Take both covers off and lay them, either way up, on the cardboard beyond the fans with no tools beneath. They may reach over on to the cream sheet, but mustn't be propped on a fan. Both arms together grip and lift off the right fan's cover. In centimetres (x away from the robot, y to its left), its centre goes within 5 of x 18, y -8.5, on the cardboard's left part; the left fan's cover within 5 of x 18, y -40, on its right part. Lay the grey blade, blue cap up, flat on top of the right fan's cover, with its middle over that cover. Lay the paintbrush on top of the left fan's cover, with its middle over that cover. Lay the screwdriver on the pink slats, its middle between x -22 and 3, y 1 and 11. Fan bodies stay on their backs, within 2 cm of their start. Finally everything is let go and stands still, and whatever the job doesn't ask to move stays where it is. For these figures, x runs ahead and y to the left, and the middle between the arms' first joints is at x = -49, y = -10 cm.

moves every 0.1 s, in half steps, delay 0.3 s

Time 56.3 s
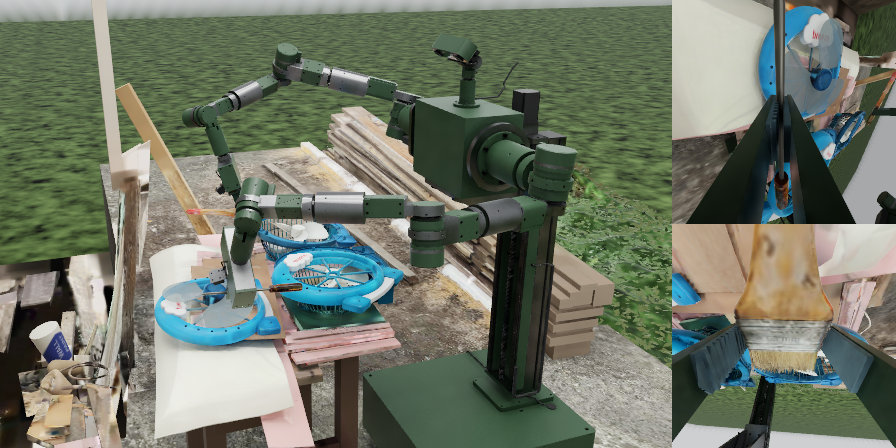C520 R442669729530595497489507599068e462579799 L447672607476579557476439575004e546609558

R581500413501518503490
R582498411503518503490e521468431
R582498411503520503490e525468426
R582500411501518503490
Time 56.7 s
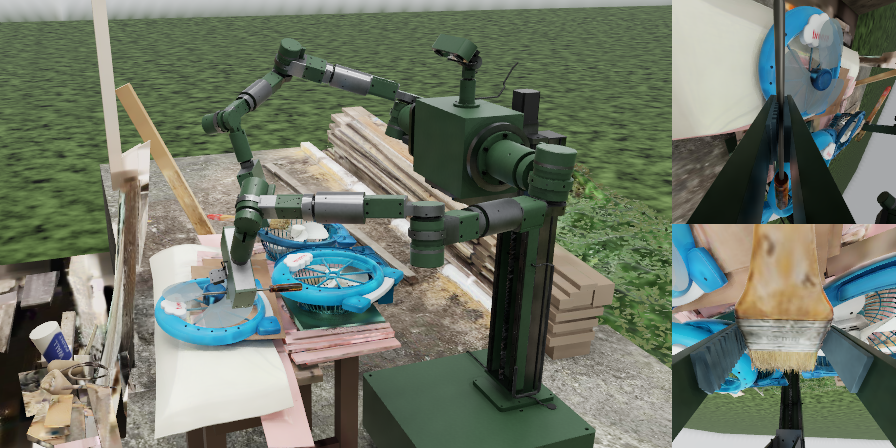C520 R459669710527596494504505600068e464574789 L447672607476579557476439575004e546609558

R581500413501518503490
R582500411503520503490
R582500411503520503490
R584500412501518503490
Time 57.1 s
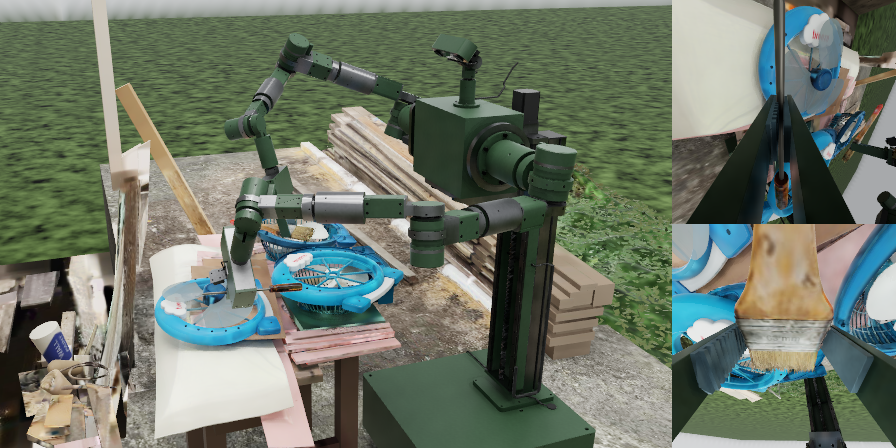C520 R476668692524597492519503598068e469569774 L447672607476579557476439575004e546609558

R584500412501518503490
R582500411501518503490
R582500411503518503490
R573516423503516503490
